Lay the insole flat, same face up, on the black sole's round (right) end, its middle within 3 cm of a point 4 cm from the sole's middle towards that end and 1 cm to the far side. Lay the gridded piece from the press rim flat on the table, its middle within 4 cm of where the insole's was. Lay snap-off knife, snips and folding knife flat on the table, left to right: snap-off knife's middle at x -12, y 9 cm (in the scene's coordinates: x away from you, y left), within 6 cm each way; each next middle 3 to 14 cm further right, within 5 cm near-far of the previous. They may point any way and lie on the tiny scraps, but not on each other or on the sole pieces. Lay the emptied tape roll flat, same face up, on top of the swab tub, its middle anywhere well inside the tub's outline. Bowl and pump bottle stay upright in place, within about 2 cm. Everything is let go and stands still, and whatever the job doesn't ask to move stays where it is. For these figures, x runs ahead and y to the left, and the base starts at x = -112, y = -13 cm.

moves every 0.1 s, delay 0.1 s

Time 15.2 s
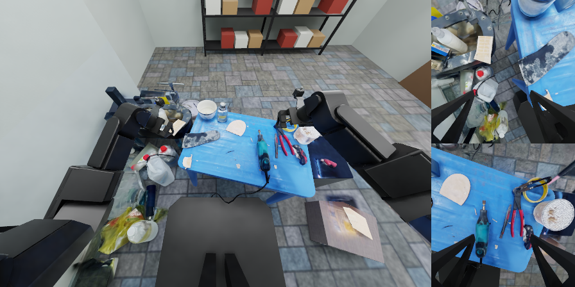C560 R581604333498596527600500507099e626570258 L441617338516593534590500457099e406590250

B519510500
B519510500
B519510500
B519509500
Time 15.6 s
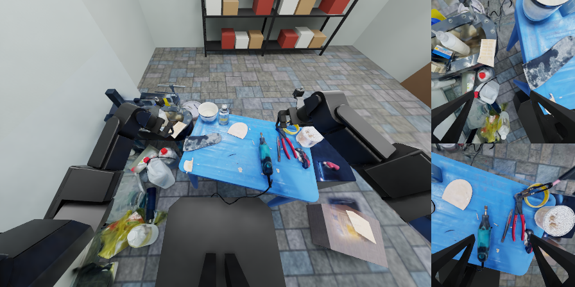C560 R576605334498596527600500507099e622570259 L437617339516593534590500457099e402590250

B519509500
B519509500
B519509499
B519509499
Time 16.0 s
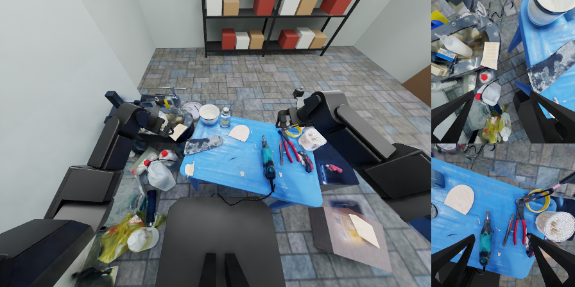C561 R579606331498596527600500508099e625572256 L439619335516593534591500458099e405592246

B519509500
B518509500
B518509500
B518509500
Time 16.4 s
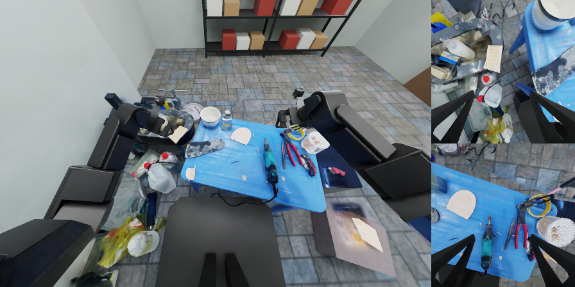C560 R577606332498596527600500507099e623571257 L438618336516593534590500457099e403591247

B519509500
B519509500
B519510499
B514508499
